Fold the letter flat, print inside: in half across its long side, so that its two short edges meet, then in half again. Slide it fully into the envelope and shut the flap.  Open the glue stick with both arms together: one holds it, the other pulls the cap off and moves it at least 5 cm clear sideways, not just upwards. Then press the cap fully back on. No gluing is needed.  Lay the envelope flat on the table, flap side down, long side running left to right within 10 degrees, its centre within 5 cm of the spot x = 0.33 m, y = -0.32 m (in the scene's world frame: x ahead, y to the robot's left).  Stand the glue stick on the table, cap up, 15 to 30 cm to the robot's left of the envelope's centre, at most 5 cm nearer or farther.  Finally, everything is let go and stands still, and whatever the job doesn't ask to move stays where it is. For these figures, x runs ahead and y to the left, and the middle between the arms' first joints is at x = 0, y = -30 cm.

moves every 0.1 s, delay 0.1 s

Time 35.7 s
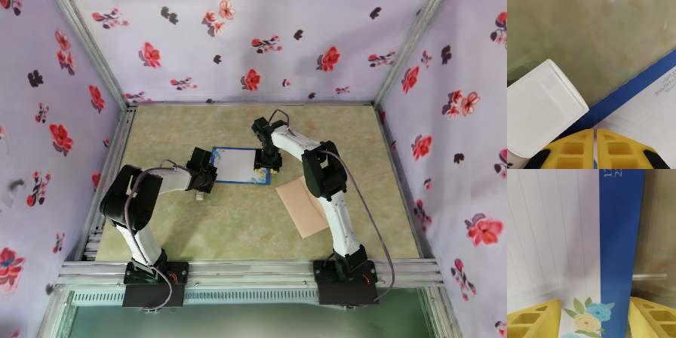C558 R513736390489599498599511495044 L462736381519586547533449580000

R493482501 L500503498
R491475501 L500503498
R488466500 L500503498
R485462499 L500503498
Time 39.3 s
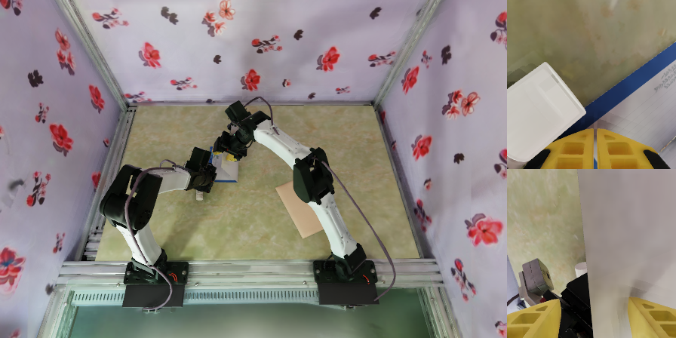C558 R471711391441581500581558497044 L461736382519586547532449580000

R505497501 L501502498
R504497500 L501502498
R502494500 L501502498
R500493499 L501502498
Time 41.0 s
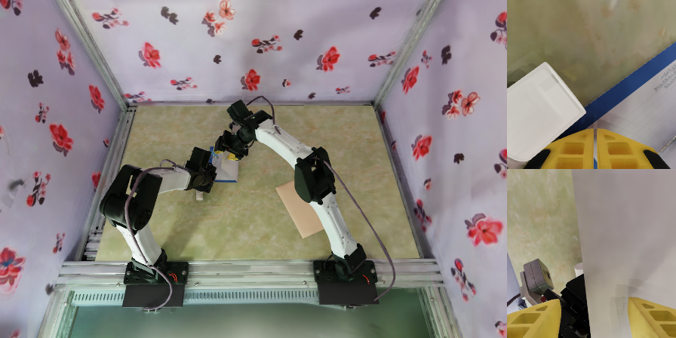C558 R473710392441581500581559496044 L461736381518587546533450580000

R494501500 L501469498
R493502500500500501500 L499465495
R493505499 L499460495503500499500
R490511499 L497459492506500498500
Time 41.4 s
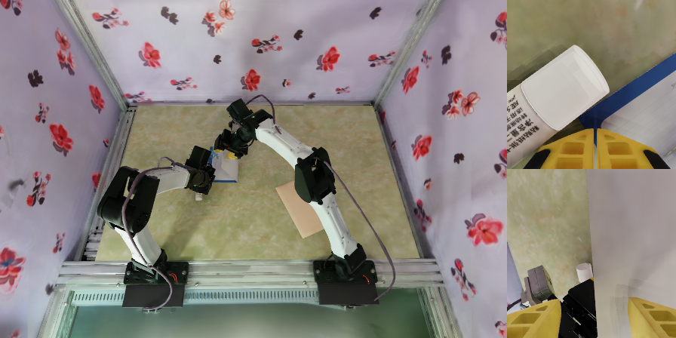C558 R472709392441580501580559497044 L460734377516590540534457584000

R485514500499501502500 L495463486506500498500
R479521501499501503500 L492471479505500498500
R472529501499500505500 L489478475503500499500
R470540498497500504500 L491481480
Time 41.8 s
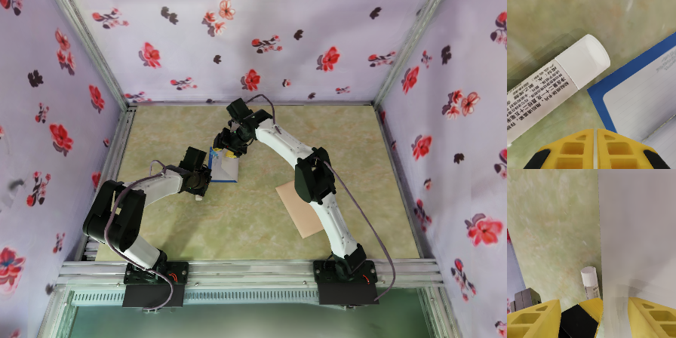C558 R470707394437578504578563498044 L457728370517589542534454582000

R469553496496499504500 L495481487503500499500
R475562495495500501500 L499482495504501498500
R479561495495500500500 L500484499504500498500
R484549496496500500500 L501485501504500498500
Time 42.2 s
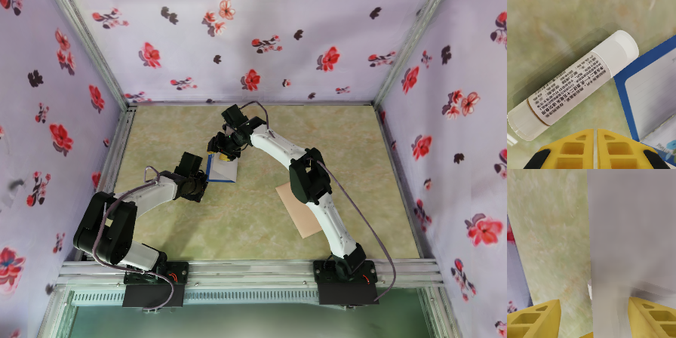C558 R464717394435576503576565497044 L456727366517589541534455583000

R487543497497500500500 L501484503504500499500
R489541495497500500500 L502483504505500498500
R490543494496500499500 L502483504505500498500
R492544493495500498500 L502485505505500499500
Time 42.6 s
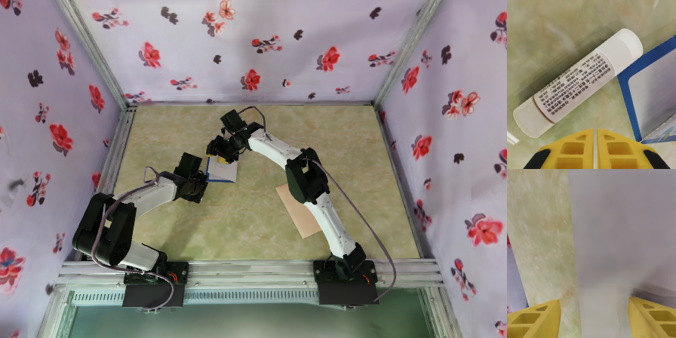C558 R462721395433574505574567498044 L456726366518589543534454582000

R492542492495499498500 L501490504
R493541491495499498500 L501495503
R493541491496499498500 L501496503
R494540491496499498500 L501496503
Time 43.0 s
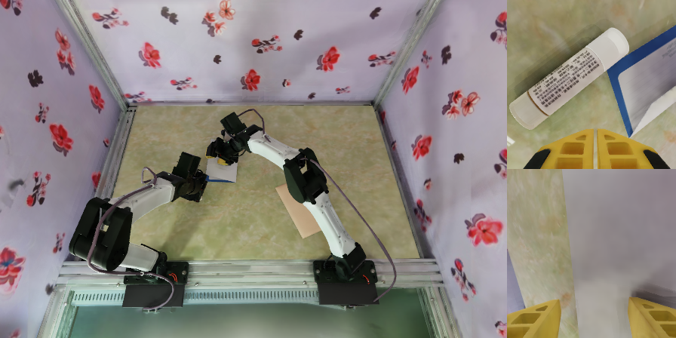C558 R462723395433574505574567498044 L456724366518588544534453581000

R494540491495499498500 L501496504
R494538491495499497500 L501496504
R494536490495499497500 L501496504
R495534490495500497500 L500496504
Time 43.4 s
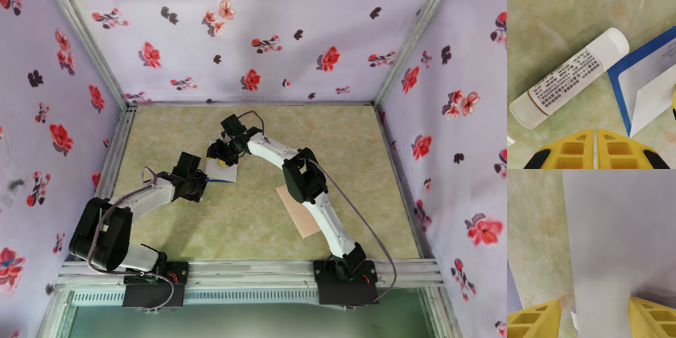C558 R462726395433574504574567498044 L456724366518588544534452581000

R495531491496500498500 L500497503
R495531491496499498500 L500498502
R495530490496499498500
R495526491496499498500
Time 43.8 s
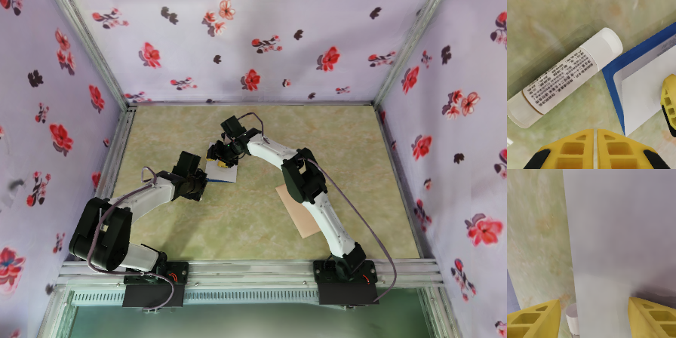C558 R461729394433574503574567497044 L456724367519588544533452581000

R497519493497500498500
R499508497
R501507498
R502507498
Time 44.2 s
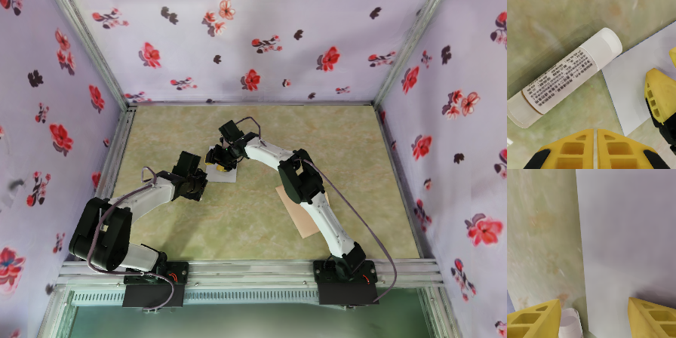C558 R460732393433575502575567496044 L456723367519588545533452581000

R502507498
R502507498
R502506498
R502506498
R502506498
R502506498
R502506498
R502506498
R502501498
R502496499
R502487498
R502477499
R502472499
R501468500
R500469503
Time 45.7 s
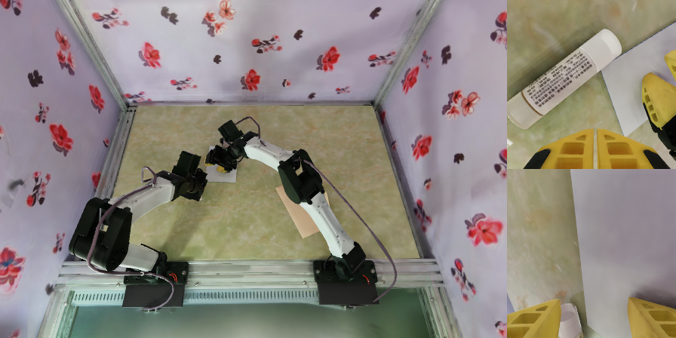C558 R461732391436577499577564494044 L456723367518588545533452581000

R499469507503501502500
R498470508504501503500
R497470509504501503500
R497470510505501504500
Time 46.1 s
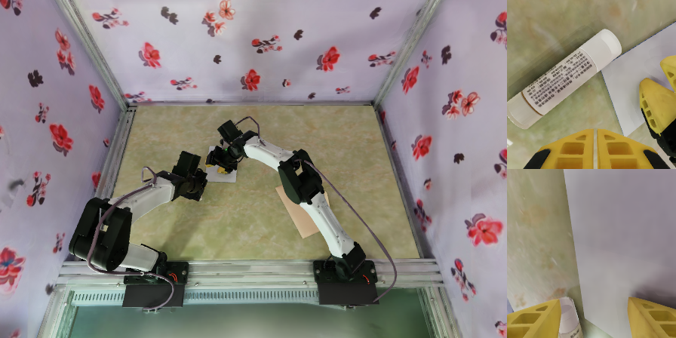C558 R461732390437578498578563493044 L456723367518588545533452581000

R497469510505501504500
R498473509504501504500
R499476508504501503500
R500479506503501502500
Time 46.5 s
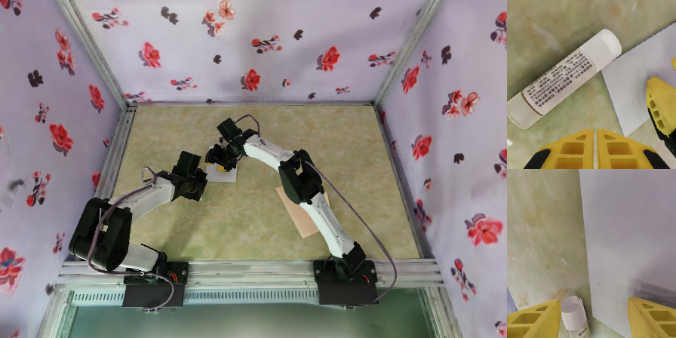C558 R460729391436577499577564494044 L456723367518588545533452581000

R501483505502500502500
R501485504
R500487503
R500490501
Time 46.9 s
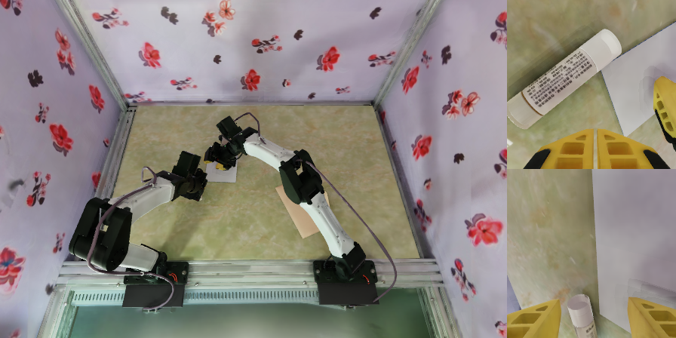C558 R460727392436576499576564495044 L456723367518588545533452581000

R499492501
R499495500
hold
hold
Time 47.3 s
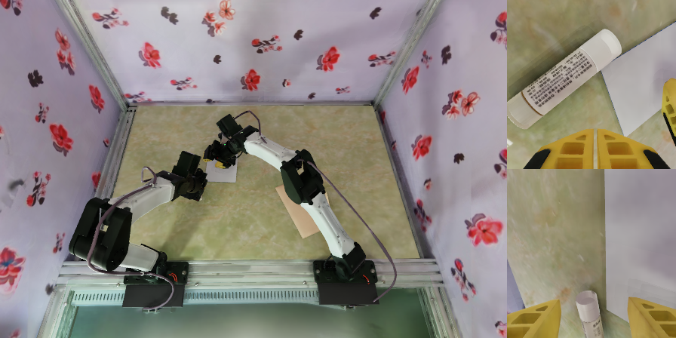C558 R460724392435576500576565496044 L456723367518588545533452581000

hold
R506501504 L503501502498498500540
R512501509 L505501504496497500540
R523500518 L510503507492493501529
R533499526500500499500 L513510507487490503505
